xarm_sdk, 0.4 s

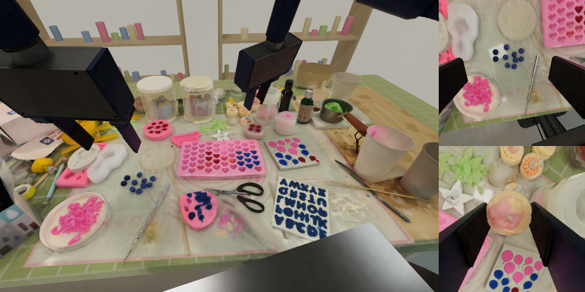R 567 -250 108, 30 1 -95, 34 -94 10, 39. L 426 107 154, 24 -9 -97, -35 -94 0, 86. Base. Head -16 42. Camera 112 -15 385, 72 -20 -67, -28 -96 -1
right.set_servo_cartesian([567.1, -249.7, 108.0, 173.9, -16.6, 21.7])
right.set_gripper_position(390)
left.set_servo_cartesian([426.4, 107.5, 154.3, -179.9, -15.1, -20.4])
left.set_gripper_position(850)
base.move(0.0, 0.0, 0.0)
head.move(-15.9, 41.9)

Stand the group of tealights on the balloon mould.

right.set_servo_cartesian([482.6, -287.4, 74.3, 176.9, -13.1, 10.9])
right.set_gripper_position(337)
head.move(-15.8, 41.8)
